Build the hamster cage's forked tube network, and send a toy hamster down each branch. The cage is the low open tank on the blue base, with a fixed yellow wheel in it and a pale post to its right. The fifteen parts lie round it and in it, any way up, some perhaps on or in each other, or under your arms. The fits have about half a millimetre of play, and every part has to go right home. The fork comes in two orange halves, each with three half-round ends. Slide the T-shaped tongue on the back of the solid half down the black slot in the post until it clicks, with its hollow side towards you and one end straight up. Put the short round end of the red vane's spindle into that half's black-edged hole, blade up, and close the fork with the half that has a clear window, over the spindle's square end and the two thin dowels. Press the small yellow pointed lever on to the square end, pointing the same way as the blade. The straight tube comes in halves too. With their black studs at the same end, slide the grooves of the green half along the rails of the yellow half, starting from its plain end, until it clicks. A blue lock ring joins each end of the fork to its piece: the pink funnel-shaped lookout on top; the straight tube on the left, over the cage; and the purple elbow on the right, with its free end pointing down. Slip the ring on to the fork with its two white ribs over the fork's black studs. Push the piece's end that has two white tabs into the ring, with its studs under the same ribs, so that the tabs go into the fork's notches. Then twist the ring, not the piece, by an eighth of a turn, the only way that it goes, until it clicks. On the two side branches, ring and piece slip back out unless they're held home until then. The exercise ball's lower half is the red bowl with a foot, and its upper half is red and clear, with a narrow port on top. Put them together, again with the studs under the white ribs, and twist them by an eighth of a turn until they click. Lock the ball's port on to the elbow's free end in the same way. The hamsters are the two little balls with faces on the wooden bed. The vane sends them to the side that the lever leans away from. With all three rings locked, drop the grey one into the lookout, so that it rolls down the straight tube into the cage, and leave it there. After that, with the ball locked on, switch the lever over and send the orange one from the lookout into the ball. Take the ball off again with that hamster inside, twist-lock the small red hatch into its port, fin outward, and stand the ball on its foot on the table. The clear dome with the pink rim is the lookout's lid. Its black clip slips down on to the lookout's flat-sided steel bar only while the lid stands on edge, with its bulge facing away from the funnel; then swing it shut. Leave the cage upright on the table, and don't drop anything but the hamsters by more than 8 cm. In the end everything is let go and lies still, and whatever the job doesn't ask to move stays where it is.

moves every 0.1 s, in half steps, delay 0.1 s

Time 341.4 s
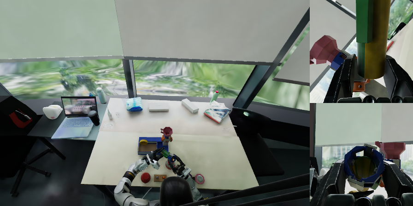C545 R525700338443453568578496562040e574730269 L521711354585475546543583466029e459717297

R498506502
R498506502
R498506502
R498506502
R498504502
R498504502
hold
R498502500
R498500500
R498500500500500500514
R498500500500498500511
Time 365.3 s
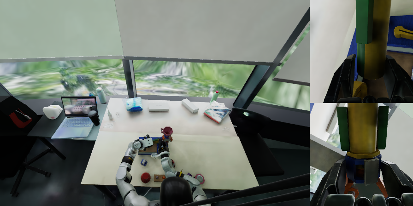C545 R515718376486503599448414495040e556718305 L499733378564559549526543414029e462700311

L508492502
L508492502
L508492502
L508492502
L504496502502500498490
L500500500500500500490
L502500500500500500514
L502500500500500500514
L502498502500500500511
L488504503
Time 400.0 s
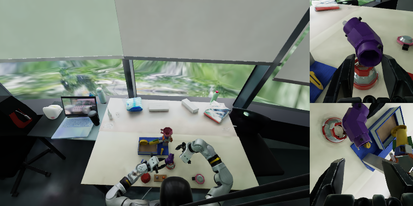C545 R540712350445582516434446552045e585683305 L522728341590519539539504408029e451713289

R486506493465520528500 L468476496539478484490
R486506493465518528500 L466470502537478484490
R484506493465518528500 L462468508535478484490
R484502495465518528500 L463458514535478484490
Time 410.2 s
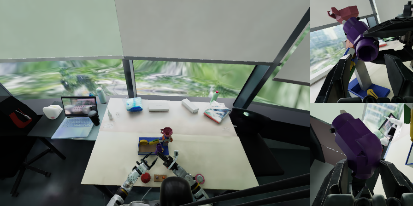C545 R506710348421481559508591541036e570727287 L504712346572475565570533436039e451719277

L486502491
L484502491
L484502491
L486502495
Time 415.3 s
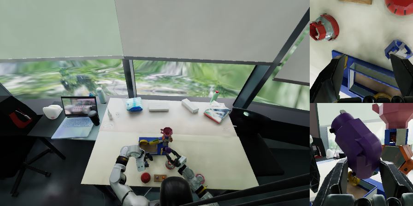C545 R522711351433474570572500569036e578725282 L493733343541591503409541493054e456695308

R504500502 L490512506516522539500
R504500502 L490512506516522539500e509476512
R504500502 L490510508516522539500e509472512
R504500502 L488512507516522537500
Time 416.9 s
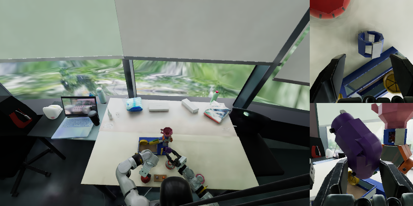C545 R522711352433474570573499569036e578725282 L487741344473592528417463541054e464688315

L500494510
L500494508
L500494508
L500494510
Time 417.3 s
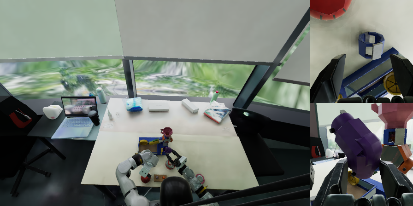C545 R522711352433474570573499569036e578725282 L487741344473592528416463541054e464688315

L498494510
L498494510
L500494510
L500494510
L500494508
L500494508
L498494510
L498494510
L498494510
L498494510
L498494510
L498494510
L500494508
L500496508
L500496506
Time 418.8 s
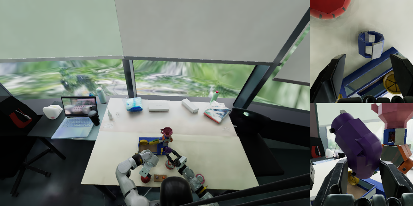C545 R522711352433474570573499569036e578725282 L487741344473592528416463541054e464688315

L500496506
L502496504
L502496504
L494512510
L489526517
L485532519
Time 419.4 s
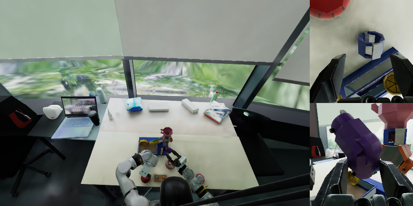C545 R522711352433474570573499569036e578725282 L487743345473592528416463540054e464689315

L489522517
L493516514
L497514512e506498504
L496514510e506498504
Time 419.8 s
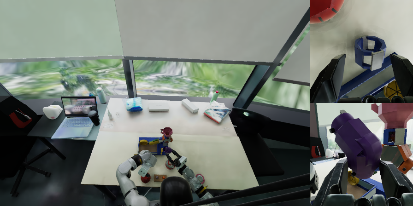C545 R522711352433474570573499569036e578725282 L485747347473592528416463540054e464691315

L492514508
L494514510
L494514510
L496512508
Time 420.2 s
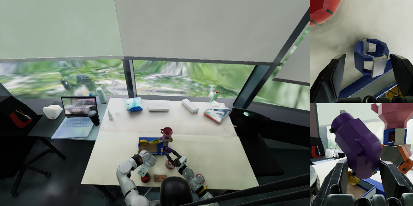C545 R522711352433474570573499569036e578725282 L484750348473592529416463540054e465691315

L496506506
L500502504
hold
hold
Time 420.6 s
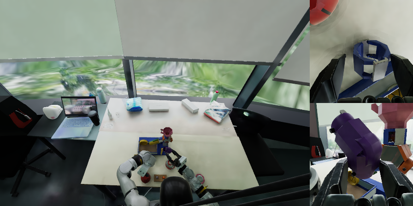C545 R522711352434474570573499569036e578725282 L484751348473592529416463540054e465692315

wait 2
L498500502500498502460
L498498502500498502460
L500498502500500502460
L500498502502500500461
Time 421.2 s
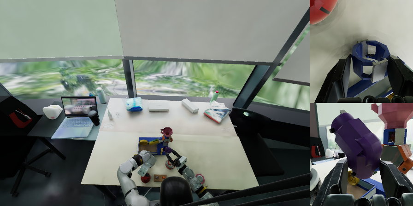C545 R522711352434474570573499569036e578725282 L483751349472592529416462540040e465692315

L502498502500500500461
hold
hold
hold
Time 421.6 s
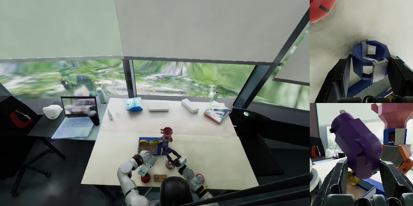C545 R522711352434474570573499569036e578725282 L483751349472591529416462539040e466692315

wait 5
L502464498
L502428496500500498490
L521438473491500486490
L542470448483502475490
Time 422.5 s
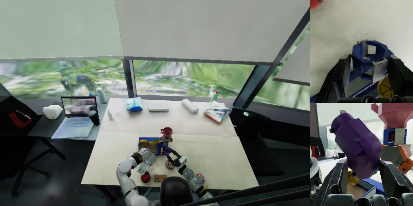C545 R522711352434474570573499569036e578725282 L483744349472591529416462538040e465688315

L553492439479502471490
L555496441481500471490
L555498443478498469490
L553496443478496469490
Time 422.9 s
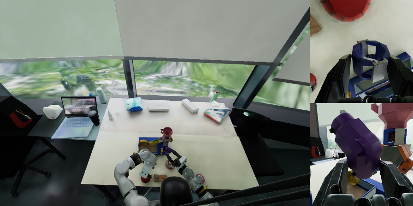C545 R522711352434474570573499569036e578725282 L492741340487597518412480543040e462686314

L555494443478496469490
L555492443478498469490
L559488441476496465490
L563486439474496463490
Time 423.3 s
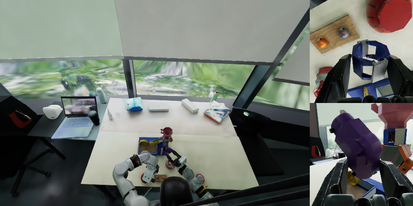C545 R522711352434474570573499569036e578725282 L501740330504600506409502542040e461687313

L546488454483496473490
L546482454481496473490
L552478449478494469490
L542482460481496475490
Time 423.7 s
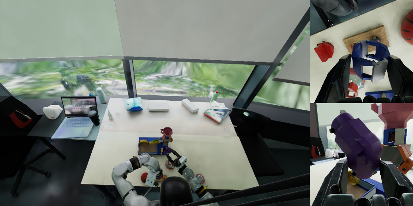C545 R522711352434474570573499569036e578725282 L509738322522597494411522539040e460688312

L542478458481496475490
L550470452476494469490
L540476460481496475490
L538472460481494475490
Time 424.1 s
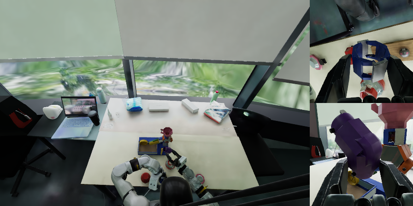C545 R522711352434474570573499569036e578725282 L517734314537592484415540533040e459689311

L546464456477494471490
L554454447470492463490
L554448449468492463490
L550444452468490463490
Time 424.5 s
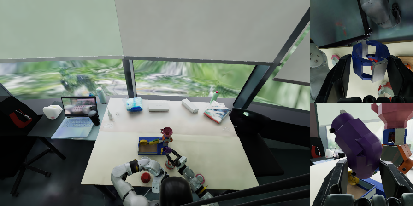C545 R522711352434474570573499569036e578725282 L525728307553581473422558523040e458690310

L548440456468490463490
L544438460468490463490
L540436464468490463490
L537434468468488463490
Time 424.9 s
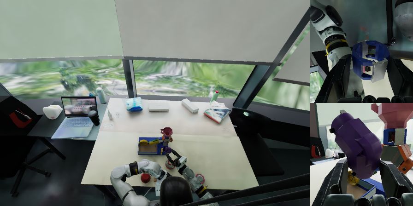C545 R522711352434474570573499569036e578725282 L533718300570562464436576506040e457692310

L535432472468488465490
L531432478468488465490
L527432481466488466490
L521430487466488466490
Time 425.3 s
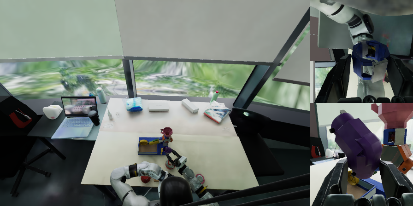C545 R522711352434474570573499569036e578725282 L539707296583539461453587487040e457694309

L518430491466488466490
L514430495466488468490e498526490
L512432499466486468490
L508432506466486468490
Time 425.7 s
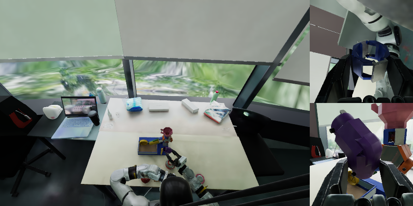C545 R522711352434474570573499569036e578725282 L542696295592514462473590467040e456697307

L502434510467486470490
L499438514467486470490
L497440516467486470490
L493444522465486470490
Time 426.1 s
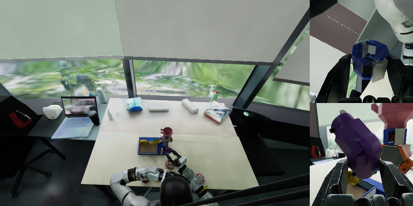C545 R522711352434474570573499569036e578725282 L543685297595490471493585448040e456700306

L489448527465486470490
L483452531465484472490
L482456533465484472490
L478460535465486474490
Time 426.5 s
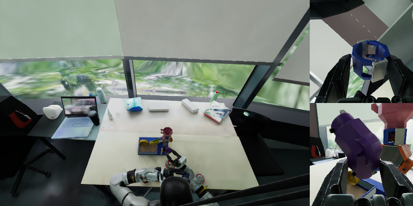C545 R522711352434474570573499569036e578725282 L542676303593468484513572432040e455703304

L476464539463486474490
L474468541463486474490
L470472541463486474490
L468480544465486474490
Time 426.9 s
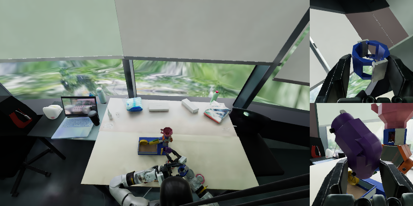C545 R522711352434474570573499569036e578725282 L538670311588453502530553420040e454706302

L466484544465486474490
L464490548465484474490
L462494550463484476490
L460502550463486476490
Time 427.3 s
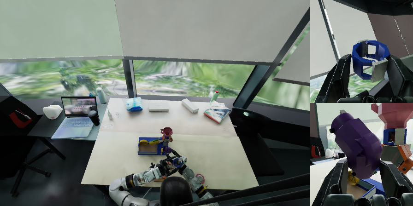C545 R522711352434474570573499569036e578725282 L532668319579443522544529415040e454709299

L458506550463486478490
L458514552463486478490
L458520552463484478490
L456528552461486478490
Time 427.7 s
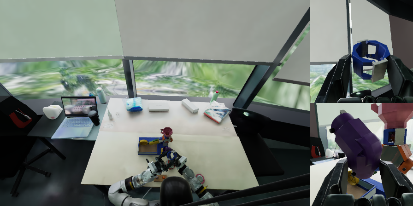C545 R522711352434474570573499569036e578725282 L525670329568440542554503416040e453712295

L456532550461486480490
L456540550461486480490
L458544548461486480490
L460552546463488482490
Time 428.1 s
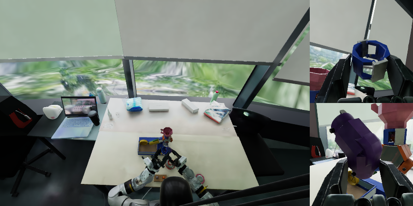C545 R522711352434474570573499569036e578725282 L518676338556446562561476424040e453715291

L466550540467490484490
L472544533473492487490
L483538525480494491490
L491536518486496493490
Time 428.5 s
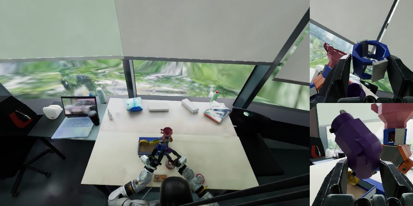C545 R522711352434474570573499569036e578725282 L513685346548454575562457435040e454717288

L497532512488496495490
L500528508490498496490
L500520502494500496490
L504516500
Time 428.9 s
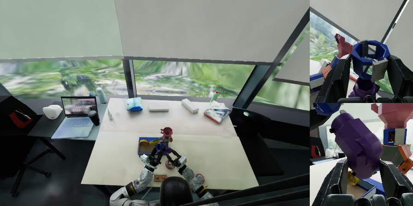C545 R522711352434474570573499569036e578725282 L512690349544458579563451439040e455719288

L508514498
L512514495
L514510493
L512506491
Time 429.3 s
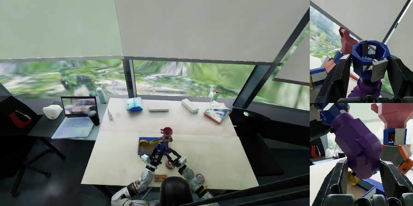C545 R522711352434474570573499569036e578725282 L513693350543460581562448441040e457721288

L508502492
L504498490
L504498490
L504498490
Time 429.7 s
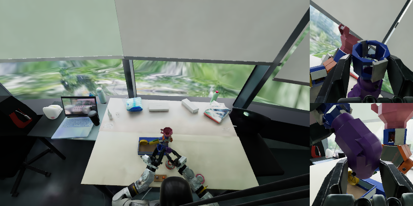C545 R522711352434474570573499569036e578725282 L514694350543460581562449441040e458721288

L504496490
L504498492
L502498492
L502498492
L504496490
L502498492
L502498492
L502496492
L502498492
L502498492
L502498492
L502498492
L502496490
L502496492
L502496494
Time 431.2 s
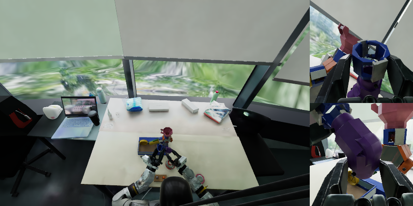C545 R522711352434474570573499569036e578725282 L514694350544459580562449440040e458722288

L502498496
L502498496
L502498494
L502498494
L502498496
L502498496
L502500496
L502500496
L504500496500498502490
L506502498
L506504498500498504490
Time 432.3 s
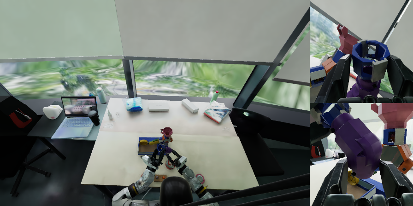C545 R522711352434474570573499569036e578725282 L514693350543459580563449441040e458722288

L508504498
L508508500500498504490
L510510502
L512510501
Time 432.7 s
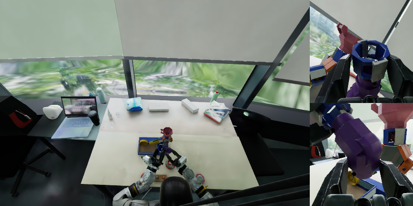C545 R522711352434474570573499569036e578725282 L515694350543460581564450441040e459722288

L512510501
L512512499
L512512499
L510506500
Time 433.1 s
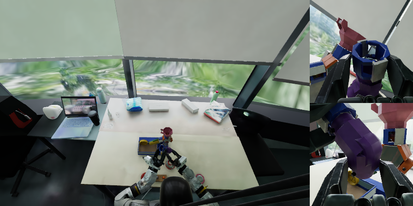C545 R522711352434474570573499568036e578725282 L517696350543460581564450442040e460723288

L506504500
hold
hold
hold
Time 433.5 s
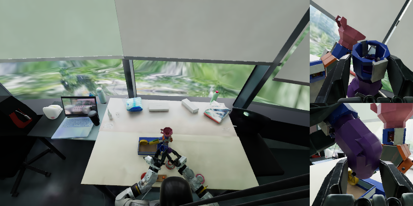C545 R523711352434474571573499568036e578725282 L517697350543460581564451441040e461724288

hold
L506504500500500502490
L508508502
L510510502
L510512502498500502490
L510512502
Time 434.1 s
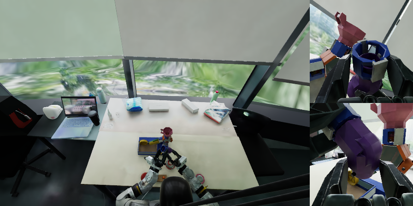C545 R523711352434474571573499568036e578725282 L519698351543461581565451442040e462725288

L506508502
L506508500
L504506500
L504506498
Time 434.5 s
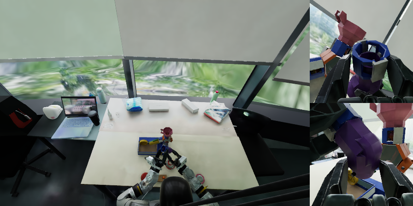C545 R523711352434475571573499568036e578725282 L519698351543460581565451442040e463725288

L504506500
L504506500
L504506500
L504506500
L504506500
L504506498
L504504498
L504504500
L504506500
L504504500
L504504500
L504504498
L504504498
L504504500
L504504500
L504504498
L504504498
L504504500
L504504500
L504504498
L504504498
L504504500
L504504500
L502502500
L502500500500500500490
L502500500500500500514
L502500500500500500511
L502500500500500502508
R504508506 L496494498
R504508506 L496494500
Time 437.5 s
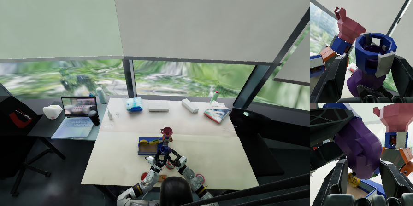C545 R522710351433473569572498569036e578725282 L520699351544461581565451442049e463725288

R502508504 L498494500
R504508504 L498494500
R504506504 L498494498
R504506504 L498496498
R502506504 L498494498
R502506504 L491500488
R502506504 L487504481
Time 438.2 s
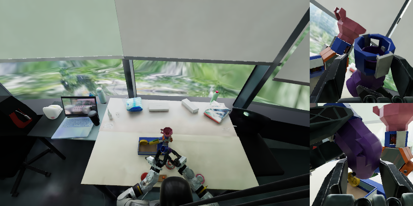C545 R522710351433473569572498569036e578725282 L520699351543461581566452442049e463725288

R504506504 L487504477
R504506504 L491498482
R502506502 L493496484
R502504502 L491496484
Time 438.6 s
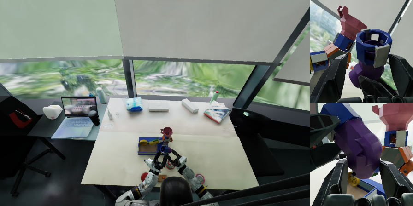C545 R522710351433474570572499569036e578725282 L518701348543462582566451443049e462725285

R502504502 L491498482
R502504502 L491500482
R502504502 L491500482
R502504502 L491498486
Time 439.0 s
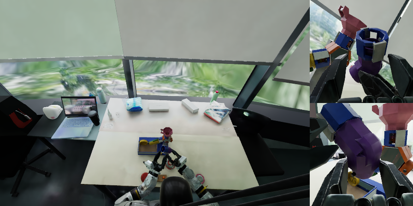C545 R522710351433474570572499569036e578725282 L517702346543462582566451443049e461725283

R502504502 L496494490
R502504502 L498492494
R502504502 L498494494
L498496496
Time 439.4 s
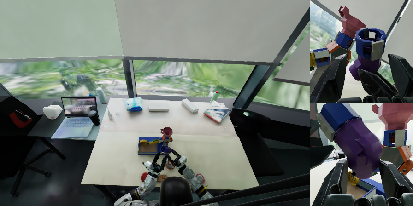C545 R522711352433474570573499569036e578725282 L516702345543461581566452442049e460725282

L498496496
L498494496
L498494496
L498496496
L498496496
L498496496
L498496496
L498496496
L498496498
hold
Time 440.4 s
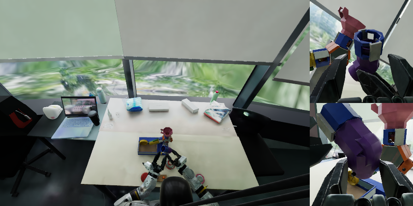C545 R522711352433474570573499569036e579725282 L516702345543461581565452442049e460725282

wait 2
R522472503505504486490 L510476492486502491510
R542446506511510471490 L521452485473504483510
R559446519506510468490 L532476504467508480506
R566460531501510472490 L535516528467508482500
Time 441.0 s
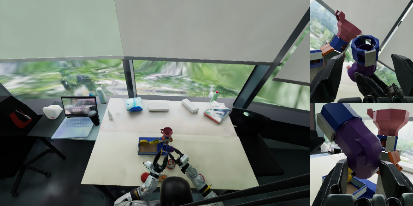C545 R527707353433480572574488566036e583721283 L518697343541464584561443445058e461725284

R560480533497510478490 L528540539471504487500
R556498535493508482490 L524554547476504491500
R558514539489506486490 L524562551480504491500
R560520539489506486490 L523562553483504489500
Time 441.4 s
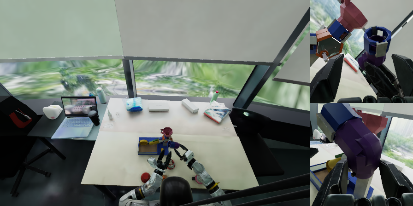C545 R536705358434491574574479564036e589714284 L523702349542473587553430453059e467727287

R556532539486506491490 L518560551486502491500
R552542542482504495490 L516560549488502493500
R546540538484504497490 L510550544492500494500
R536544532484500499490 L510552546492500494500
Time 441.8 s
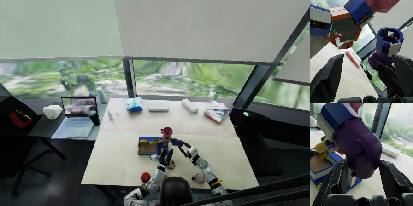C545 R545713364435503576574481564036e589713287 L527712357542478588548423458059e473729289

R527548529484498501490 L512558549492500494500
R521534523490500502490 L510546542492500494500
R517542525490498502490 L503528524494500498500
R513546527490496502490 L500508508
